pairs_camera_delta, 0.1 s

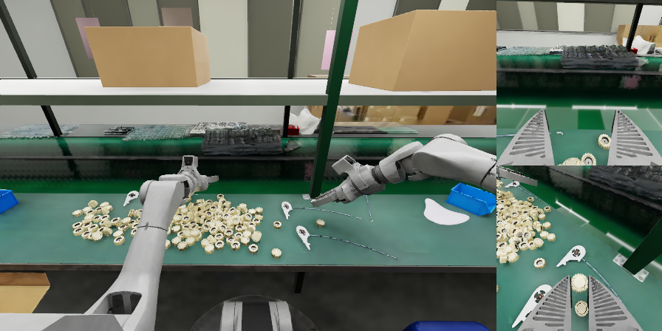R 264 137 766, -48 45 75, 69 -34 64, 29. L -199 55 881, 2 -3 100, 100 -1 -2, 119. Base. Camera 576, 0 -89 -46

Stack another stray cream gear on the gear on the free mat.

R: position x=+11 y=+13 z=+4 rotation rx=-0.1 ry=+0.5 rz=+0.4 grip=-29 | base forward=+0 left=+0 turn_left=+0.0
